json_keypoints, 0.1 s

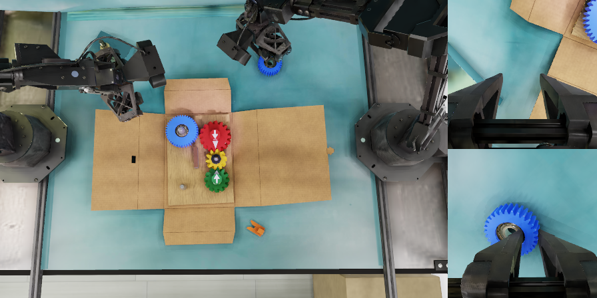R 240 -143 25, -16 -16 -97, 72 66 -23, 14. L 113 181 105, 24 -13 -96, -92 -35 -18, 41. Camera -160 -29 823, 18 0 -98, 0 -100 0
{"right": {"points": [260.0, -123.5, 141.7, 228.1, -154.2, 28.9, 252.8, -131.5, 21.0]}, "left": {"points": [84.3, 197.0, 220.3, 84.3, 170.6, 99.3, 140.9, 192.1, 110.2]}}

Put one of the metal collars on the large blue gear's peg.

{"right": {"points": [260.1, -123.5, 141.7, 233.2, -149.5, 27.2, 247.6, -136.4, 22.6]}, "left": {"points": [111.3, 219.7, 225.5, 112.6, 188.4, 105.5, 167.7, 215.8, 115.2]}}
